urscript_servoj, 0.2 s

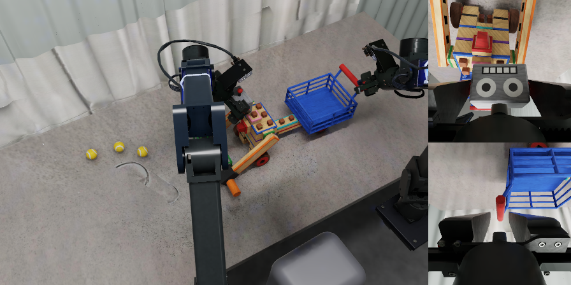R joints -34 87 38 2 -20 -21, 335 -415 193, 70 -7 -71, 10 99 1, 30. L joints -25 136 114 -43 36 56, 444 -74 195, 1 -68 -73, 100 1 0, 76. Camera -169 354 1037, 51 -29 -81, -51 -86 -1
servoj([-0.5960, 1.5148, 0.6576, 0.0290, -0.3467, -0.3599]) # right
rq_move(163) # right
servoj([-0.4380, 2.3803, 1.9913, -0.7492, 0.6353, 0.9754]) # left
rq_move(24) # left

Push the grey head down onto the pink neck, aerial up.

servoj([-0.4658, 2.3752, 2.0306, -0.8135, 0.6758, 1.0215]) # left
rq_move(148) # left
